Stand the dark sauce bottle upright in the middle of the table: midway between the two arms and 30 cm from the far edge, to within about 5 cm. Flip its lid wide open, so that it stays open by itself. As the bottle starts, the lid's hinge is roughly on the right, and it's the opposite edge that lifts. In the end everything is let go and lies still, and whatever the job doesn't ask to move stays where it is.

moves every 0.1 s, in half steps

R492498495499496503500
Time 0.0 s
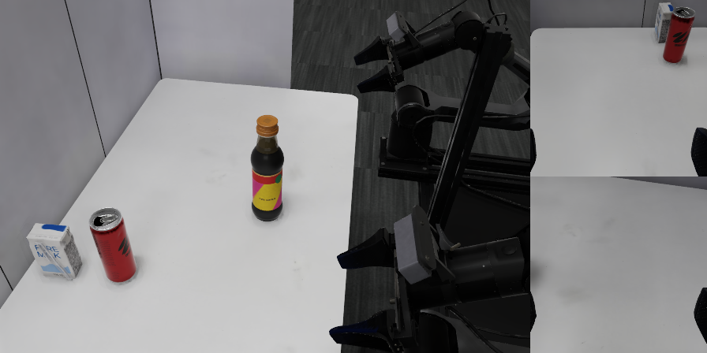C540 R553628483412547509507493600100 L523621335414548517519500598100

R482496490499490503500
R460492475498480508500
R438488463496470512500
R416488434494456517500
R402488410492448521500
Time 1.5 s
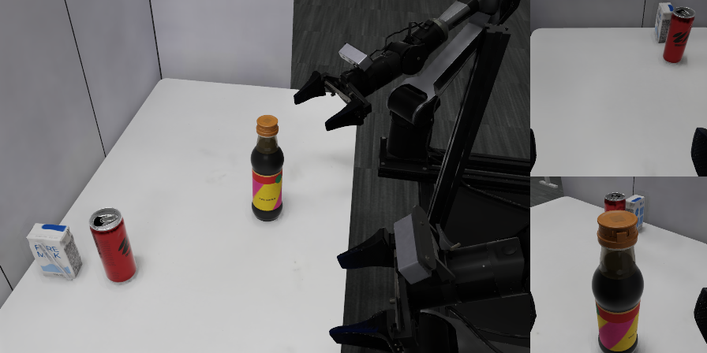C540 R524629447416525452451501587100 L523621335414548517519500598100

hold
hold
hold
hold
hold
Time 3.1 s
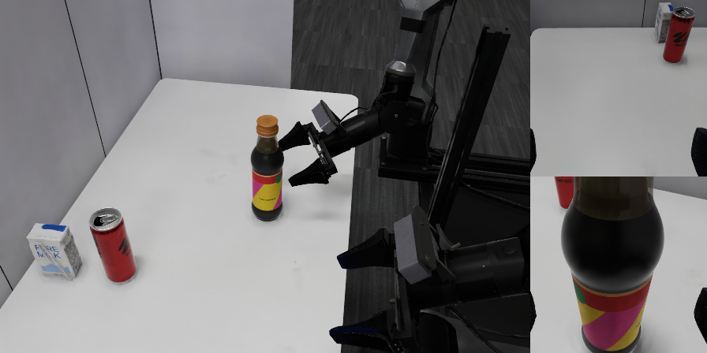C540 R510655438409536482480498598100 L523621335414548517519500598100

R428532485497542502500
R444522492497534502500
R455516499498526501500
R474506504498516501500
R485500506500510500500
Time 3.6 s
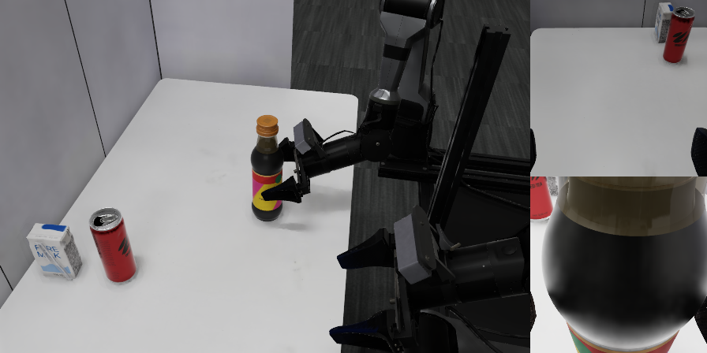C540 R501660435407536498497499600100 L523621335414548517519500598100

R491498508500506500500
R492498507
R494498506
R494496506
R496496505
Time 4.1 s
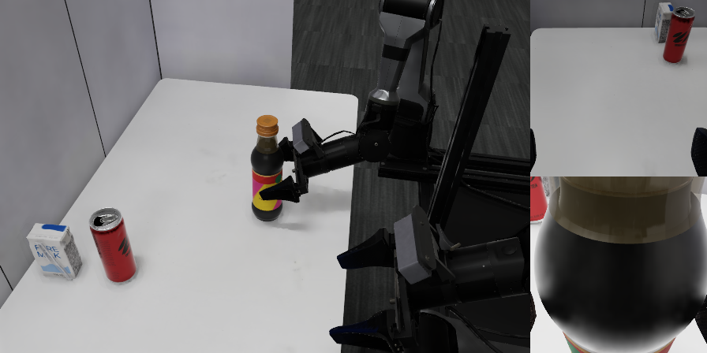C540 R500660436407536499499499600100 L523621335414548517519500598100

R498498504
hold
hold
hold
R500498500500500500460 L493500509498504497460
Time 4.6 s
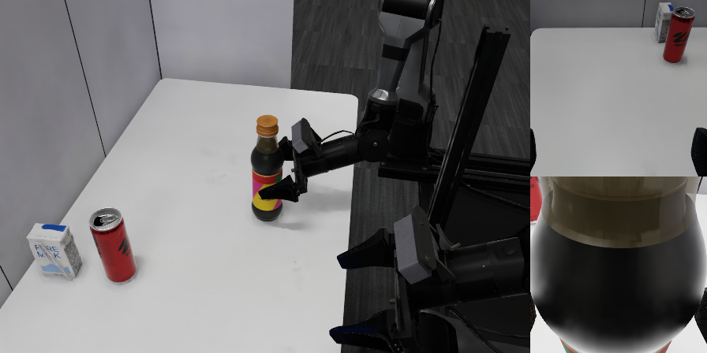C540 R500660436407536500500499600100 L523621335414548517519500598100

R499498498500500500460 L489498516497510495460
R500498500500500500460 L476496530494518490460
R500500500500500500460 L467492546495524487460
R500500500500500500460 L452486571495538487460
R500500500500500500460 L438482591494548485463
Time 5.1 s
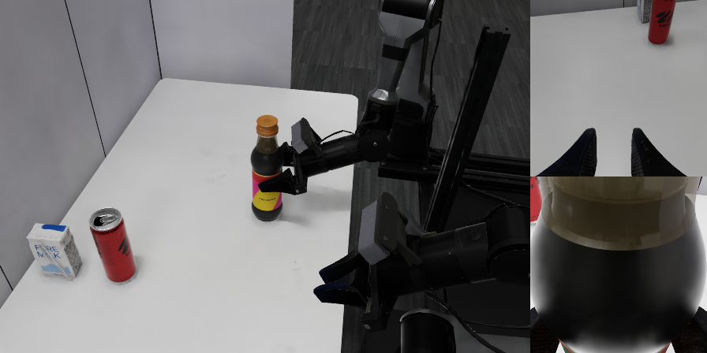C540 R500659436407535500500499600061 L517623342423559525533504594013

R499490498500500500460 L426482610496556486479
R499478498 L418482619498560489500
R492454495500492500490 L411484628502560492500
R481430492498484501490 L407486633504560495500
R457428483497464507490 L405490634509558499500
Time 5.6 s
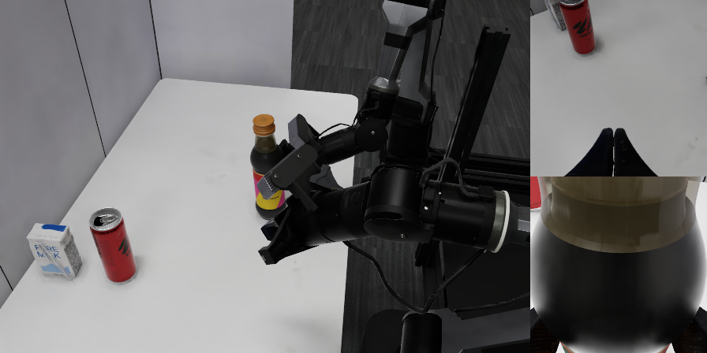C540 R500659436410544496495498600060 L501622365447568550569501572000

R433424475497448514490 L406494635511556503500
R418430465495436519490 L407500637513554506500
R416432457492430521490 L410502638516550507500
R414432449488428523490 L414508637518546510500
R410432447487426524490 L421510636521546511500
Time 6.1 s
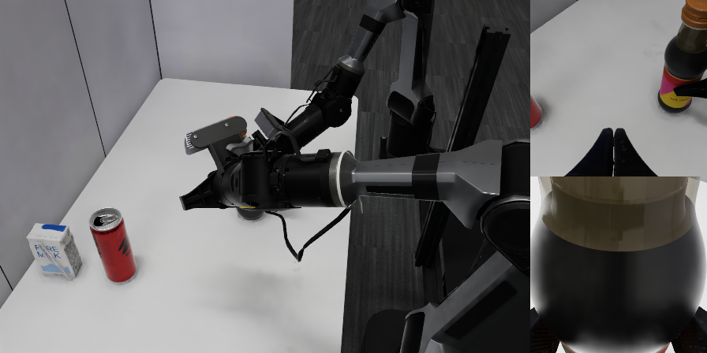C540 R488659433422548460455500589060 L482626392470564571591497542000

R409436445486424523490 L436510620522538513500
R412442446485424521490 L451510606521534511500
R424444447482430517490 L470504579517524509500
R439450448483434515490 L482500560513518506500
R458452457484448512490 L494496536510510501500
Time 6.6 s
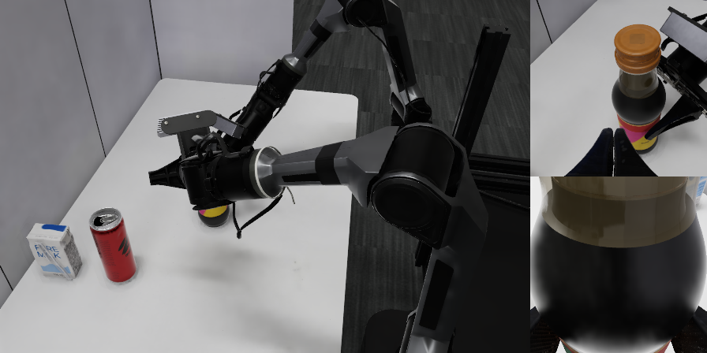C540 R471659427445544429421501562060 L472629408479555581597501525000

R474454464486460511490 L502494522506506499500
R486452473486476508490 L505492516505504497500
R494452478486486508490 L505492513505504497500
R496452481486494508490 L507494512505504497500
R497452483486496508490 L507494512
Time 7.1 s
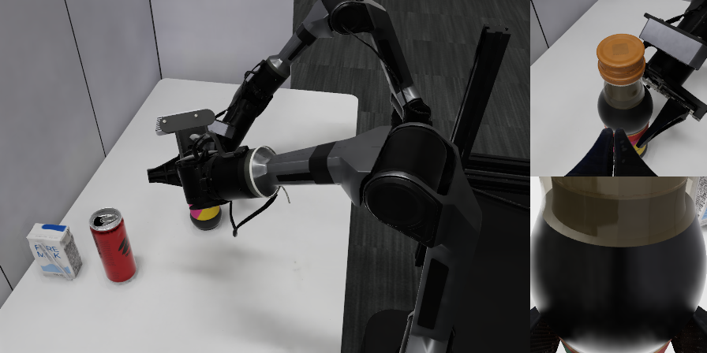C540 R469659425454542422414501552060 L472629409480554582597500523000

R497452483488496507490 L506494510
R497452483488496507490 L502496508
R496454486488496507490
R495458487489496509490
R493464492492498507490
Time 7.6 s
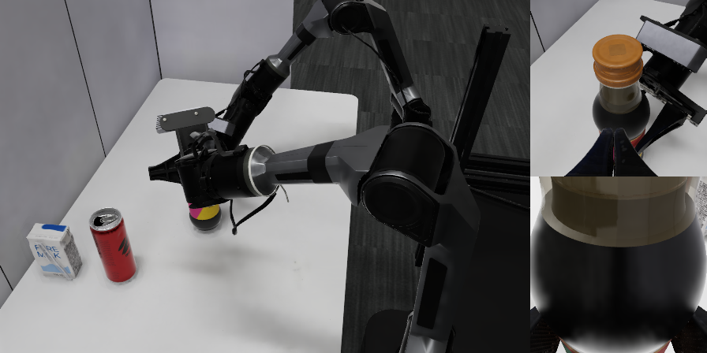C540 R469657424455539420413502550060 L472629410481553583597499523000

R493472497496500505490
R496482500
R498490501
R498496501
hold
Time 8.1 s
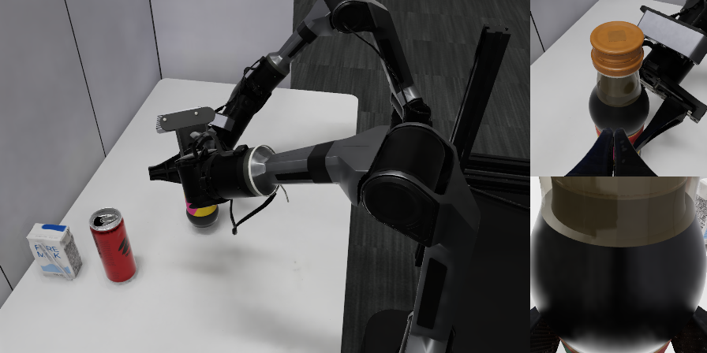C540 R468654423454537419414502550060 L472629410481553583597499523000

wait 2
R500510500
R500522500
R500534500
R502548499
R504552500
R507546500
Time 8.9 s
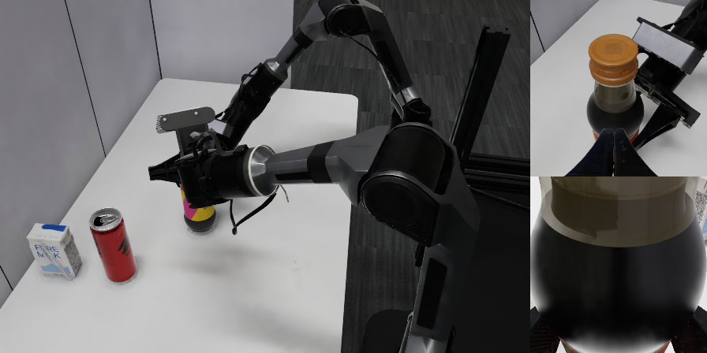C540 R467658424452536420414501551060 L472629410481553583597499523000

R509534499
R511522498
R510518497
R511518498
R511518498
